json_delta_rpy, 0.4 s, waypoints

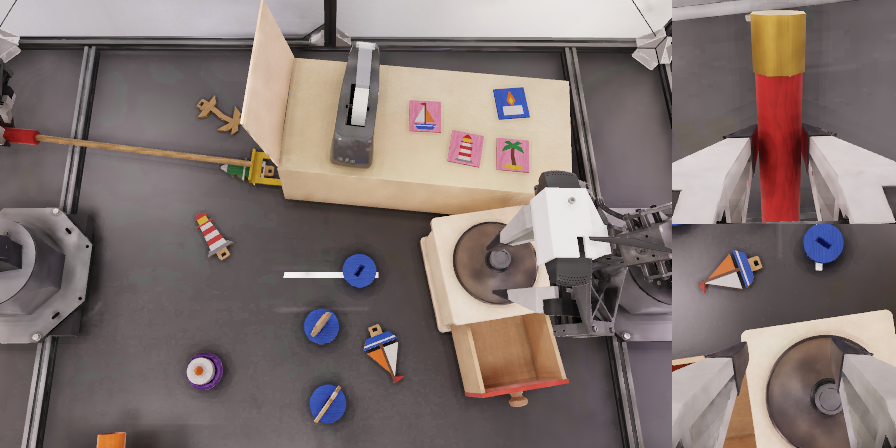R -40 -191 252, 0 57 -82, 100 1 1, 44. L 223 521 50, 0 12 -99, 100 -9 -1, 22. Camera -161 4 795, 30 -1 -95, 0 -100 1

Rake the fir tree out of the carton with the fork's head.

{"right": {"position": {"x": -0.3, "y": 0.0, "z": 0.1}, "rotation": {"roll": 0.1, "pitch": 0.0, "yaw": 0.0}}, "left": {"position": {"x": 2.7, "y": 33.8, "z": -2.2}, "rotation": {"roll": 0.5, "pitch": 0.0, "yaw": -0.5}, "grip": 0.00}}
